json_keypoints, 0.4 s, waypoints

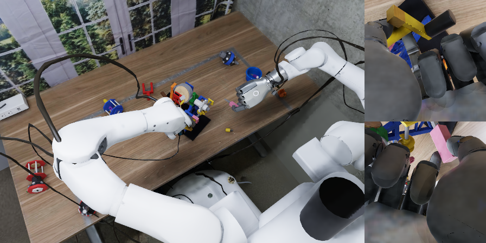R 361 -215 189, 51 26 -82, -5 -94 -32, 13, tips -53 -143 232, -53 -165 234, -24 -130 145, -1 -129 144, 15 -131 138. L 403 -18 162, -37 -39 -84, 82 29 -50, 15, tips -52 156 219, -53 180 219, -26 152 124, -7 162 127, 13 158 114. Camera -15 290 1093, 42 -27 -87, -54 -84 0
{"right": {"points": [299.6, -246.0, 287.2, 361.9, -199.8, 194.2, 360.3, -230.9, 183.5], "thumb": [-53.3, -143.1, 232.0], "index": [-53.5, -164.7, 233.6], "middle": [-24.3, -130.2, 144.8], "ring": [-1.3, -129.1, 144.3], "little": [15.1, -131.5, 138.4]}, "left": {"points": [447.7, 28.8, 263.0, 417.1, -12.7, 153.2, 388.6, -23.0, 170.6], "thumb": [-51.8, 156.4, 218.8], "index": [-52.9, 180.4, 219.3], "middle": [-25.7, 152.1, 124.4], "ring": [-7.4, 162.0, 127.1], "little": [13.5, 157.7, 113.7]}}

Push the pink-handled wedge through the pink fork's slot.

{"right": {"points": [253.4, -225.9, 259.7, 328.4, -189.1, 173.0, 331.1, -208.5, 169.4], "thumb": [-53.9, -142.3, 232.4], "index": [-53.6, -164.9, 233.6], "ring": [-1.3, -129.1, 144.4]}, "left": {"points": [447.7, 28.8, 263.0, 411.0, -14.9, 156.9, 394.7, -20.8, 166.9], "thumb": [-52.1, 155.9, 219.0], "index": [-53.0, 180.7, 219.4]}}
